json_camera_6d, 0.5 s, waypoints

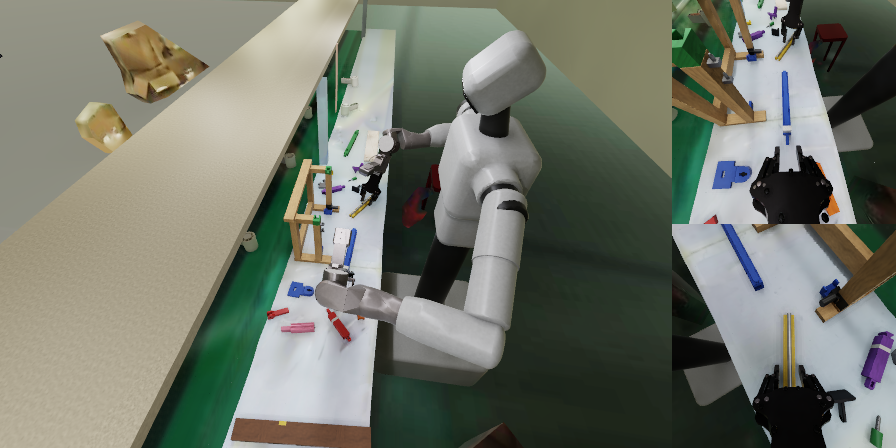R 135 -103 1350, -32 88 34, -78 -45 44, 35. L 19 156 990, 14 1 99, 98 14 -14, 29. Camera 906, 0 -70 -71
{"right": {"position": [0.135, -0.103, 1.350], "rotation": [-0.545, 0.127, -0.829, -0.776, -0.451, 0.441], "gripper": 0.035}, "left": {"position": [0.019, 0.156, 0.990], "rotation": [0.142, -0.990, -0.011, 0.980, 0.142, -0.138], "gripper": 0.029}}

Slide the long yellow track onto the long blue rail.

{"right": {"position": [0.133, -0.098, 1.352], "rotation": [-0.545, 0.124, -0.829, -0.776, -0.450, 0.442], "gripper": 0.000}, "left": {"position": [0.019, 0.156, 0.990], "rotation": [0.141, -0.990, -0.011, 0.980, 0.141, -0.138], "gripper": 0.028}}
